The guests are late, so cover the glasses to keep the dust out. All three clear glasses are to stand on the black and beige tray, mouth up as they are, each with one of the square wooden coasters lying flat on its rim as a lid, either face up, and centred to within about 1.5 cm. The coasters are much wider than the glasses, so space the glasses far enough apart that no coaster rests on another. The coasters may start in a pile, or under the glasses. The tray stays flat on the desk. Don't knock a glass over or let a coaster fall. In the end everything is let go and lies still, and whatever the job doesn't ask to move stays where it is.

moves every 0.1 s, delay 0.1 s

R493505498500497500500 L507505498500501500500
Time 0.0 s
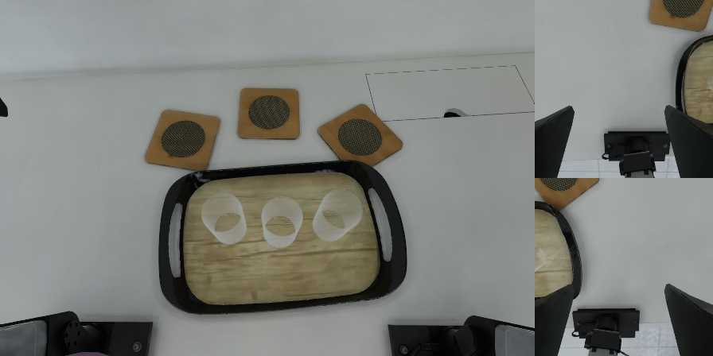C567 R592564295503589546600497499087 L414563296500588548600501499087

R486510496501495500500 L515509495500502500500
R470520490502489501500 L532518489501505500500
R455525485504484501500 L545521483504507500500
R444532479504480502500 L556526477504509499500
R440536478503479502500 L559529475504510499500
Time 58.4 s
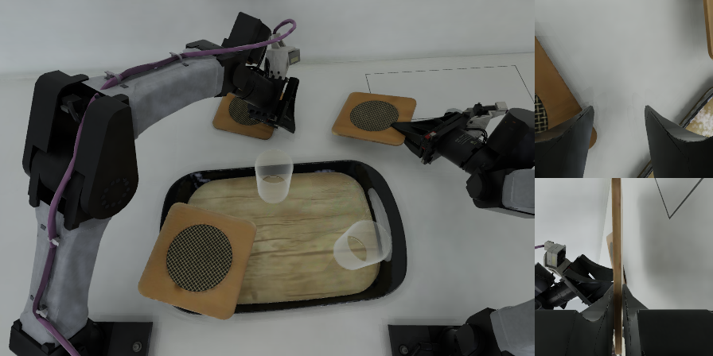C567 R569622330450532581520595475006 L510635337562577514571453448047

R489455461502482507495 L444445529489480497500
R488460453502481505495 L451448533492481497500
R486463447504480503495 L454461530492483498500
R484467444506479502495 L466479526496487498500
R483472441507479502495 L476488524500490498500
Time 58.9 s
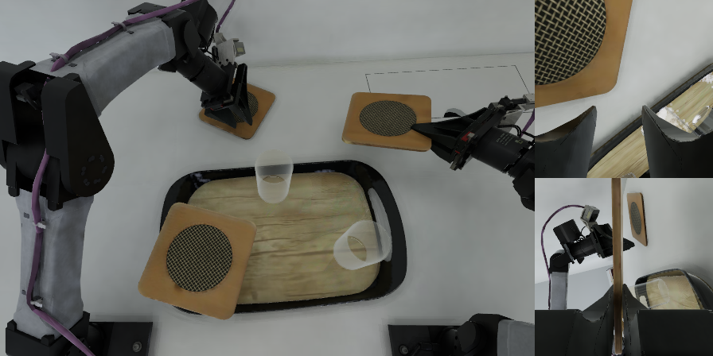C567 R568605316436529571516595475006 L487631337555583501582446484043

R482479441507480502495 L488486523505494497500
R482481442508482501495 L494482522509496497500
R481485444509483501495 L496476523511497497500
R481487446510485501495 L496475521510497497500
R481490449511486501495 L495474519509497498500
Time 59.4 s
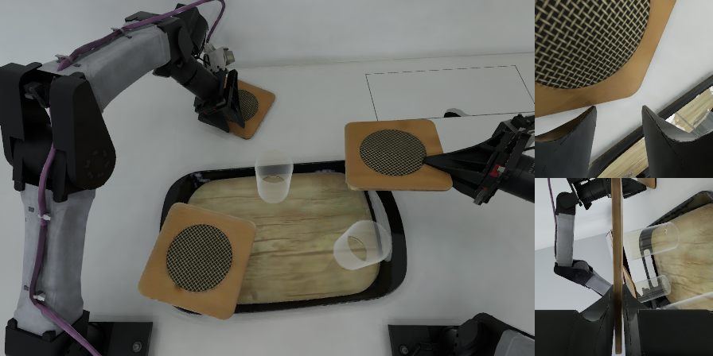C567 R562596294424529559517595475006 L483635338555583499583445490043

R481491451512487501495 L495474519509497498500
R483494456512488501495 L494474519509497498500
R485495460514490501495 L495474519509497498500
R487497466515491501495 L495475518509497498500
R488498469516493501495 L498475516509498498500
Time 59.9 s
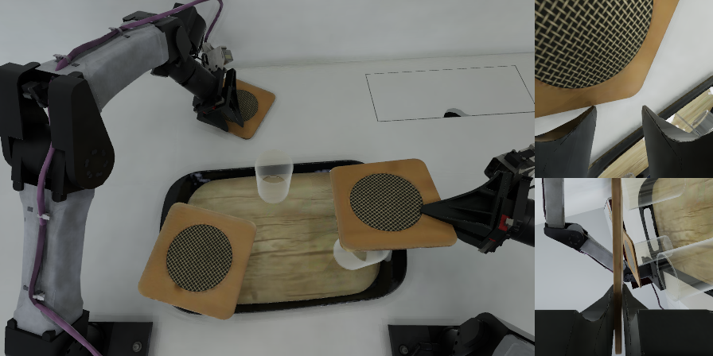C567 R556594274417528549517595475006 L482635339556583500583445491043

R490504472516494502495 L500476512508499499500
R490509474515496503495 L501478509507500499500
R492518481515497502495 L501484506505500499500
R494522486514499502495 L500494503
R496519492510500504495 L499502500
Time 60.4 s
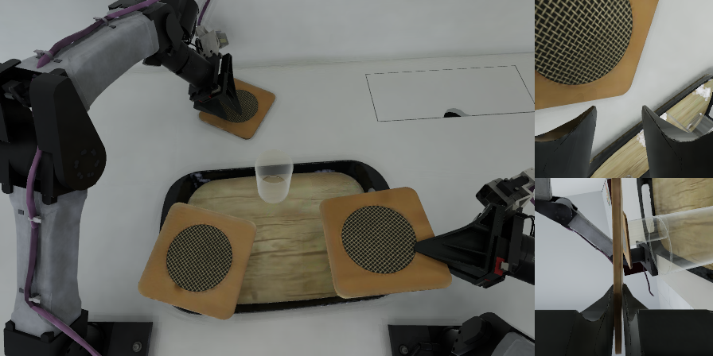C567 R552598262414523545518597484006 L482628342557582507582444488043

R496516496508501505495 L499505499
R497510499506501504495 L499505499
R497506500504502505495 L499505499
R497501500502503506495 L499505499
R497499500501503506495 L499505499
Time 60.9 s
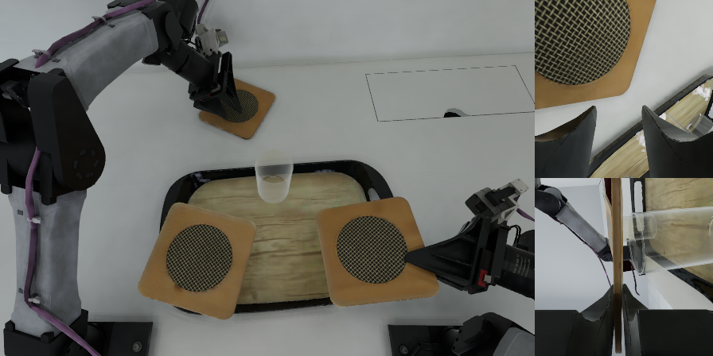C567 R552605261412520544519598492006 L482628343557582507582444488043

R497498500501503506495 L499505499
R497497501500503506495 L499505499
R497496500499503506495 L499504499
R496496500499503506495 L499504499
R497497500499503505495 L499504499
